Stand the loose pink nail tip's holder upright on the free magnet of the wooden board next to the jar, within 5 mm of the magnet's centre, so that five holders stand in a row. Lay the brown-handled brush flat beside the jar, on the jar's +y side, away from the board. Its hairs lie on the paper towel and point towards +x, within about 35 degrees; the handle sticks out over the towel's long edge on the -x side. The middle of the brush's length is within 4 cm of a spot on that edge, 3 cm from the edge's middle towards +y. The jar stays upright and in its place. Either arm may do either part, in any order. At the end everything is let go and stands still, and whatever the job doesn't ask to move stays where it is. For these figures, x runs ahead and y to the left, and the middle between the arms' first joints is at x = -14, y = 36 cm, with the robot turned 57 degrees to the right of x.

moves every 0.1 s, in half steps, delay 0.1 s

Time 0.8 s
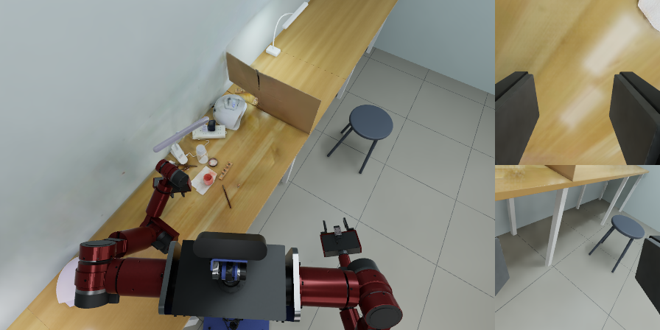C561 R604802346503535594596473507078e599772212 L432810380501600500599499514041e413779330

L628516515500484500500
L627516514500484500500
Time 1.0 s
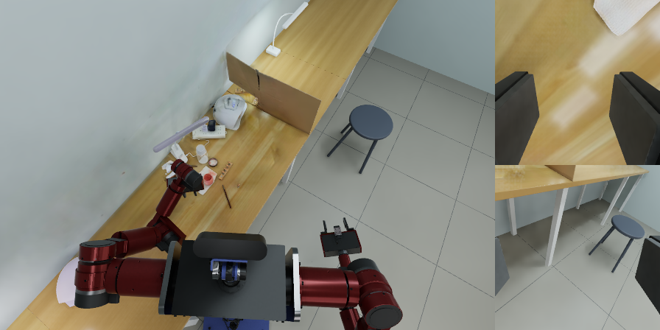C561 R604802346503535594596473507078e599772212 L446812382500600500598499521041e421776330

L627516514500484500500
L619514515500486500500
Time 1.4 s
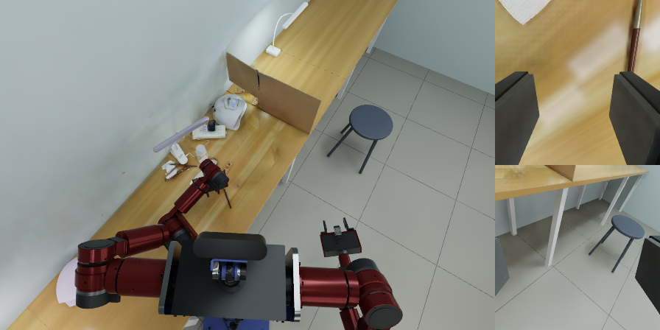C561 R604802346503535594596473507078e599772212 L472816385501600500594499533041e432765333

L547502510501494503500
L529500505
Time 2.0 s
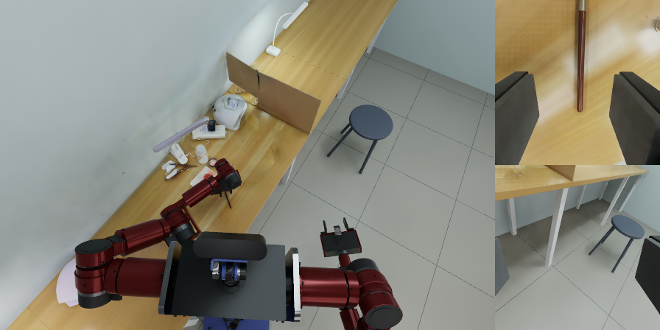C561 R604802346503535594596473507078e599772212 L480816386500600500594500535041e435757337

hold
hold
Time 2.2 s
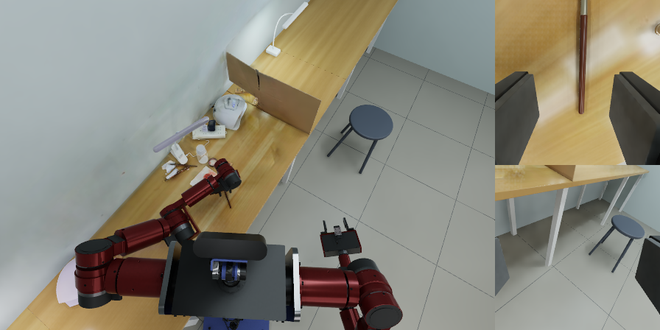C561 R604802346503535594596473507078e599772212 L479817386500600500593500536041e435757337

hold
hold
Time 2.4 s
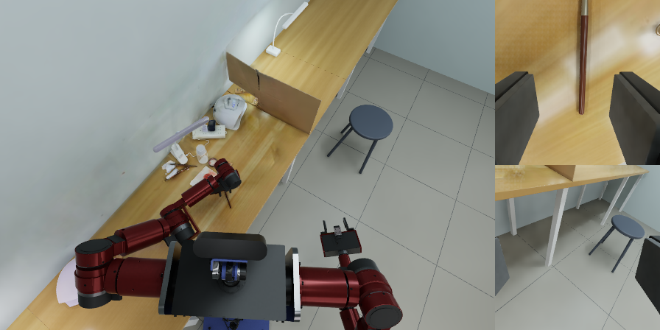C561 R604802346503535594596473507078e599772212 L480817386500600500593500536041e435758337

hold
hold
L502512501501498498483
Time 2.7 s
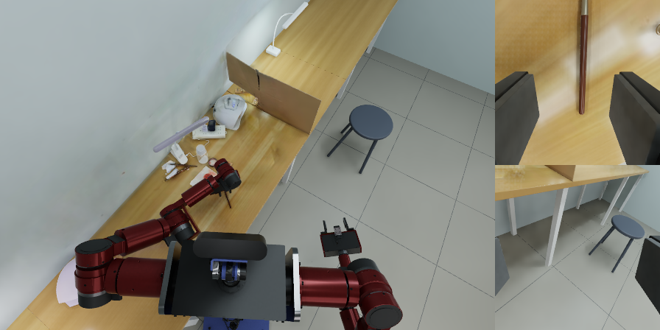C561 R604802346503535594596473507078e599772212 L480817386500600500593500536035e435758337

L504526500500500496483
L509552496501502494494
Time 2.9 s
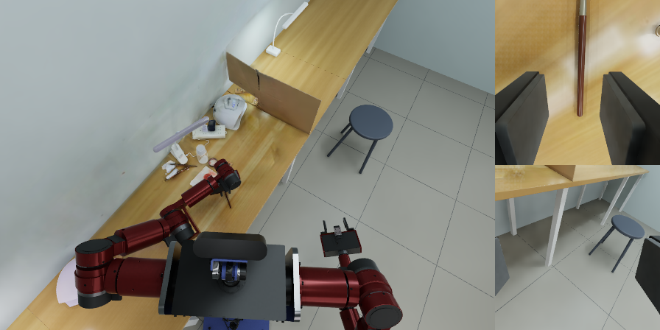C561 R604802346503535594596473507078e599772212 L481821386503600501593497536025e434760336

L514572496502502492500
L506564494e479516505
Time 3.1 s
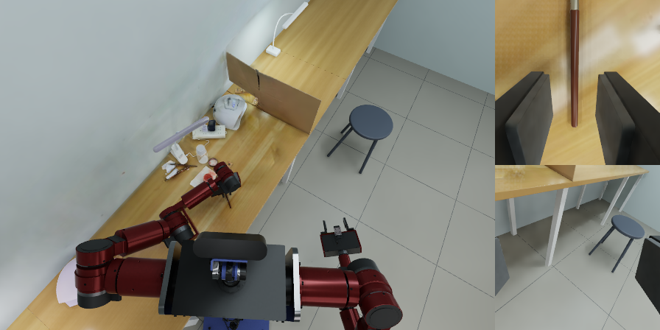C561 R604802346503535594596473507078e599772212 L483828386506600502593494535024e432762336

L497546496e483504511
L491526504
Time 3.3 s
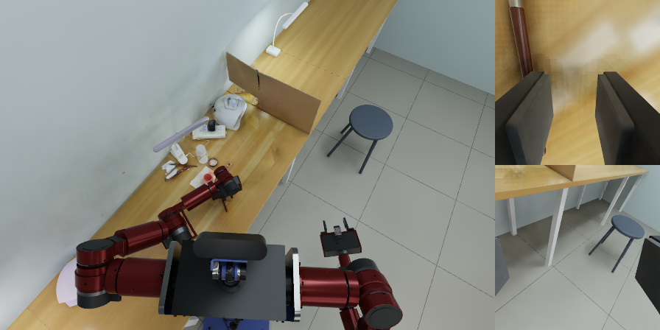C561 R604802346503535594596473507078e599772212 L482832386505600502594494535024e431763336

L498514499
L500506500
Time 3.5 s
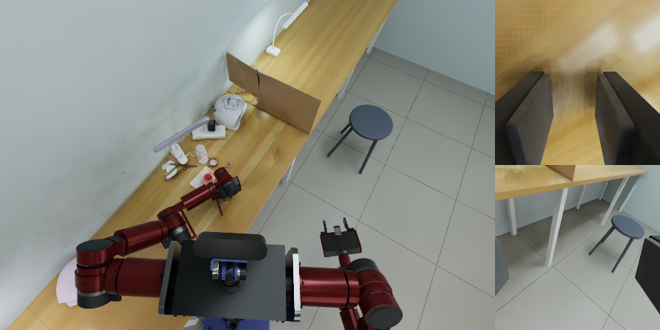C561 R604802346503535594596473507078e599772212 L482833386505600502593495535024e431763337

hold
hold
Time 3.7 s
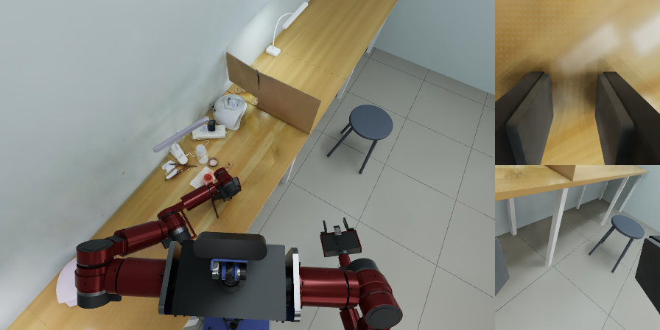C561 R604802346503535594596473507078e599772212 L482833386505600502593495535024e431763337

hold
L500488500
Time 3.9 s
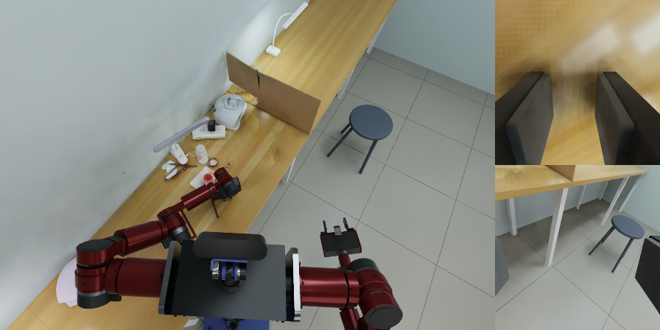C561 R604802346503535594596473507078e599772212 L482833386505600502594495535024e431763337

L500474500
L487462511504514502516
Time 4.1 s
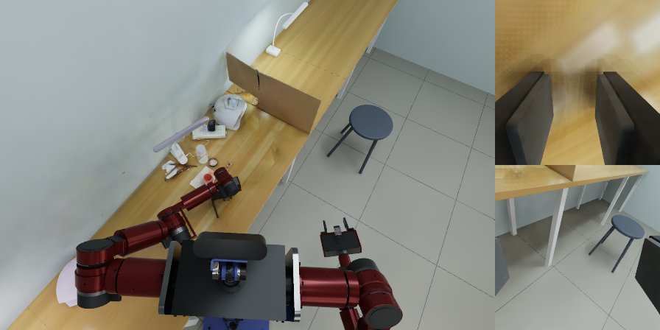C561 R604802346503535594596473507078e599772212 L482831386505600501594495535024e431763337

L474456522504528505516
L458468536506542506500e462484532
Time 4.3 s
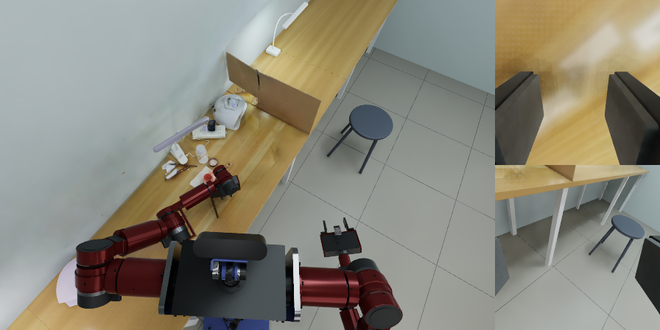C561 R604802346503535594596473507078e599772212 L478825389504600503598496519041e428761340

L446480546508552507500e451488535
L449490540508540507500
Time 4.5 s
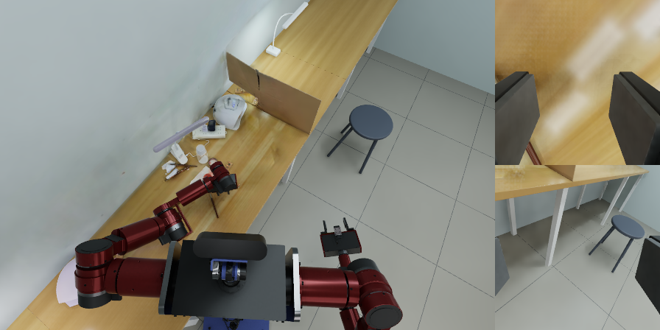C561 R604802346503535594596473507078e599772212 L474824392502600504600498503041e425760342

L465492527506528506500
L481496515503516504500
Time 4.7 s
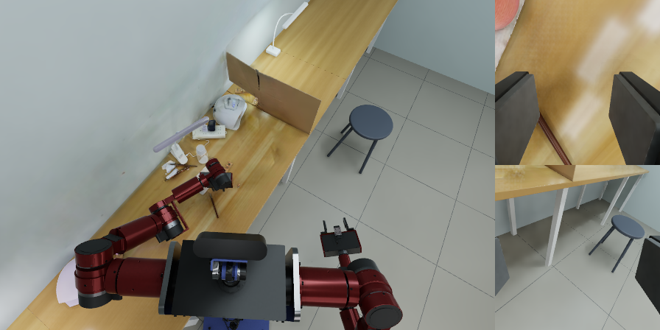C561 R604802346503535594596473507078e599772212 L470823395501600506600500492041e422760344

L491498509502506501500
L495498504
